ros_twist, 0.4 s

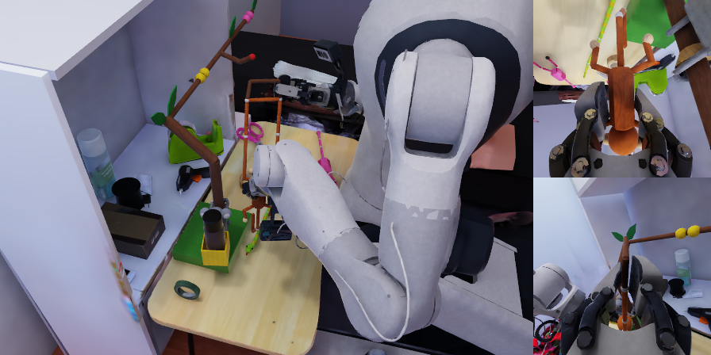R 297 -48 384, 79 52 33, 61 -72 -33, 8. L 306 63 161, 33 -43 -84, 89 44 13, 33. Camera 53 802 957, 22 -69 -69, -95 -30 0

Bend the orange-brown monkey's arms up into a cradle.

right_twist: {linear: {x: 0.013, y: -0.016, z: -0.007}, angular: {x: 0.29, y: 0.21, z: 0.06}}
right_gripper: {position: 0.000}
left_twist: {linear: {x: 0.002, y: -0.004, z: 0.000}, angular: {x: -0.02, y: -0.01, z: 0.00}}
left_gripper: {position: 0.000}
